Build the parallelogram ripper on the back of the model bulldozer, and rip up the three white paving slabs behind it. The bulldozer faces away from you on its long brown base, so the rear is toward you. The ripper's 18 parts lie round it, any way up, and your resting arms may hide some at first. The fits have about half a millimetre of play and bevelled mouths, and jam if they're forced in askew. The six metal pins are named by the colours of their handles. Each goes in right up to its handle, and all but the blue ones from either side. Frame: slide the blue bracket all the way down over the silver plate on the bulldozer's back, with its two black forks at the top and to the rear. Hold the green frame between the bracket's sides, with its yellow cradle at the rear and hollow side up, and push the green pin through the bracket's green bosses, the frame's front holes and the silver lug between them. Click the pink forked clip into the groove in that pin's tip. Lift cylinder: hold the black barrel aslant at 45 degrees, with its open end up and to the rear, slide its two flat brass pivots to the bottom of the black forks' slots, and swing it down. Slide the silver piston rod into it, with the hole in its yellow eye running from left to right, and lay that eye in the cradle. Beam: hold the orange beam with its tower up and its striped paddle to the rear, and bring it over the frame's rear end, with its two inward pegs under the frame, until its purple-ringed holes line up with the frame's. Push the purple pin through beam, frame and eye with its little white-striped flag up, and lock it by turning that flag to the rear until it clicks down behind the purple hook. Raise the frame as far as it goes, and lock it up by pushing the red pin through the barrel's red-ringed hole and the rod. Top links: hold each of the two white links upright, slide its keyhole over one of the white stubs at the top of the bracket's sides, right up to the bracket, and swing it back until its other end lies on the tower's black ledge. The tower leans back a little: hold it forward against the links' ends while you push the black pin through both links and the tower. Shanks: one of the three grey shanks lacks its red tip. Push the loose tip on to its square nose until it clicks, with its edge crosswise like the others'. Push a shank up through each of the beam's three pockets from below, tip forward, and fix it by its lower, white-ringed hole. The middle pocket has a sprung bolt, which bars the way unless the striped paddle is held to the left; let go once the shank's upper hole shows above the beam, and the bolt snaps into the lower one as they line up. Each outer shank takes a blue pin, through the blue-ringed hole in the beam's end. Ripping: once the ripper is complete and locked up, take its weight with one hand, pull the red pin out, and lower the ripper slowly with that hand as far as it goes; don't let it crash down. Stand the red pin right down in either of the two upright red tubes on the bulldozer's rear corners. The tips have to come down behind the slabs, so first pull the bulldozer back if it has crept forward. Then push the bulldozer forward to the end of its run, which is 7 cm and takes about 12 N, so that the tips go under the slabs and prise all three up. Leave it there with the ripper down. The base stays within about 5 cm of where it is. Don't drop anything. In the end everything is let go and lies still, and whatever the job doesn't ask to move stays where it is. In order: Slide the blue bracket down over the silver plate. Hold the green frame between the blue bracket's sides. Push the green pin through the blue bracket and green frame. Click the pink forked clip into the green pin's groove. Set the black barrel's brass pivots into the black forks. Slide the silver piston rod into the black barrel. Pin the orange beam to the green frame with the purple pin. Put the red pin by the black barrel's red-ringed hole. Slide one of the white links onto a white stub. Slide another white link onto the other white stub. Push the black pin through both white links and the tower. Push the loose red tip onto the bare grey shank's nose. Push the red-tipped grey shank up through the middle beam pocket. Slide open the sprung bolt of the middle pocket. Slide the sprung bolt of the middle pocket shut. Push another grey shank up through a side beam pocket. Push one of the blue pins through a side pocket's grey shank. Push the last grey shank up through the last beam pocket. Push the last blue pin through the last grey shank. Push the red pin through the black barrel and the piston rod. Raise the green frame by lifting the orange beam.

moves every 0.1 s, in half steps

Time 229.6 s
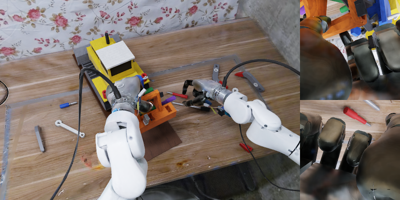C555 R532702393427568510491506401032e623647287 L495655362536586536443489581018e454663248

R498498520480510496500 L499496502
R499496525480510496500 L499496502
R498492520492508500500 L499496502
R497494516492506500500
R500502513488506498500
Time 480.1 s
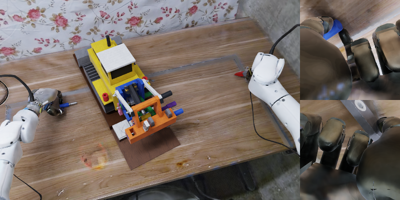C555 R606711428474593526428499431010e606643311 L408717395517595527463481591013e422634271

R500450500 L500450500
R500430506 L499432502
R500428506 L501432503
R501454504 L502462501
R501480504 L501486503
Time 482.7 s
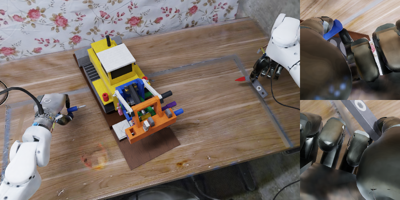C555 R601697411450586490427452451010e609624324 L426696375511591539459469586013e410637235

R492488485484506512493 L535490461504500501490
R483492467474508517493e501440532 L535480454508496502490
R493486460471512518493 L551478444508496502490
R504478468474514517493 L554482439506496502490
R505484483484508510493 L535490463
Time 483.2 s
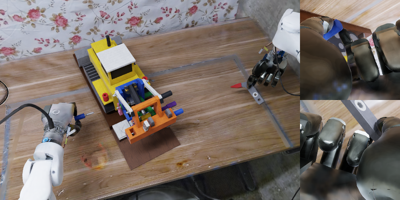C555 R595696402435572476434431470010e608613330 L435691364508589544457463582013e410637226

R500486479487508509493 L535488463504498499490
R480488462481512519493 L537480455508496502490
R496494474486510510493 L534488464
R498492472488512511493 L537492461504500501490
R472490456487518523493 L539482454506496502490
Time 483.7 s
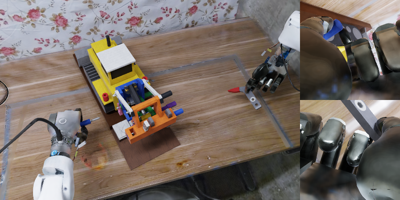C555 R589694394422558475444419486010e610608331 L442687356505587550456457579013e411637220

R487496467490512512493 L536488463
R484500464492514512493 L535494461503500499490
R462498453494518521493 L534486456506496502490
R475500459495514517493e547492470 L535490463
R478502457498516514493e551488463 L540496460503498499490
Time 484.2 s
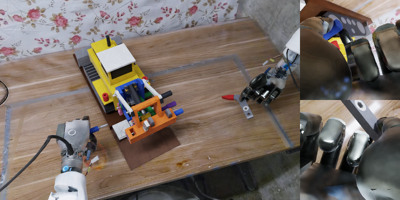C555 R582694384412544483456410498010e620609324 L450683348503584554454453576013e413638215

R470498453499520516493 L538486457504498501490
R476498457498516514493 L539492462503498499490
R475504452498518514493 L538492459503498499490
R461502450499524518493 L541486454504496501490
R476506455498518512493 L537492461
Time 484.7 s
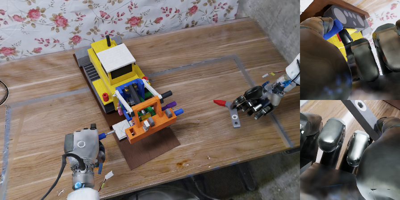C555 R571693374404529499471404505010e632609312 L458679338499582557454449572013e417641210

R481510454495518511493 L542494459503498499490
R460502452490526518493 L543484450506496500490
R478506464493516510493 L537494461
R486514464491516508493 L517506480e521510473
R466502467488524517493 L501502496e515506479
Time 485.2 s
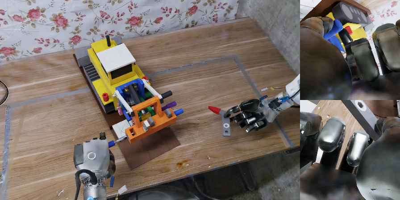C555 R563692365403516516486402516010e638608303 L465677332499580560453447570013e422645206

R461504457481528519493
R470514455479526514493 L496502499
R468512461479524514493
R467508465476524516493
R469510465474524515493 Le510502488
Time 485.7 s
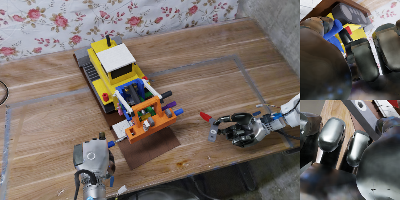C555 R552692357407505536508407535010e641607297 L465677332499580560452447570013e423645205

R468510469474524515493 Le510504486
R469508472472524515493
R469508472472522515493
R468506475472520515493
R465506477472522516493
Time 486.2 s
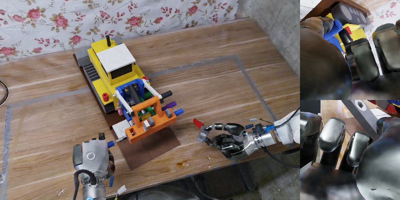C555 R544692352416503554530420552010e642609294 L465677331499580560452447570013e424645203

R460508475474522517493
R456510472472520516493e501536475
R453512471471520518493e500546473
R451510475473522521493
R446514471473520521493 Le507502490
